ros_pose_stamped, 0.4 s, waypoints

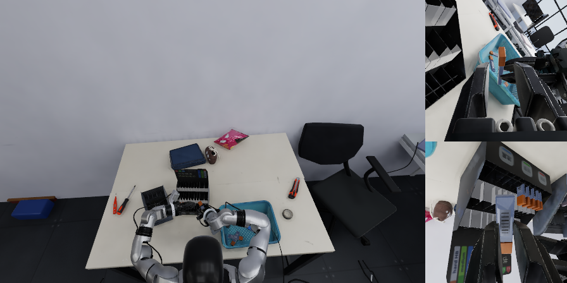R 299 12 143, 61 31 -73, -50 87 -5, 15. L 322 65 166, 25 -95 -20, -61 -31 73, 25. Camera -92 -32 1077, 67 -2 -75, -7 -100 -3
right_pose: {position: {x: 0.2993, y: 0.0124, z: 0.1428}, orientation: {x: -0.247, y: 0.896, z: 0.073, w: 0.361}}
right_gripper: {position: 0.0149}
left_pose: {position: {x: 0.3221, y: 0.0647, z: 0.1657}, orientation: {x: 0.752, y: -0.184, z: 0.302, w: 0.556}}
left_gripper: {position: 0.0250}

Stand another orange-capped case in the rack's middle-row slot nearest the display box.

right_pose: {position: {x: 0.3006, y: 0.0140, z: 0.1450}, orientation: {x: -0.250, y: 0.893, z: 0.073, w: 0.368}}
right_gripper: {position: 0.0000}
left_pose: {position: {x: 0.3282, y: 0.0360, z: 0.1608}, orientation: {x: 0.752, y: -0.183, z: 0.302, w: 0.556}}
left_gripper: {position: 0.0261}
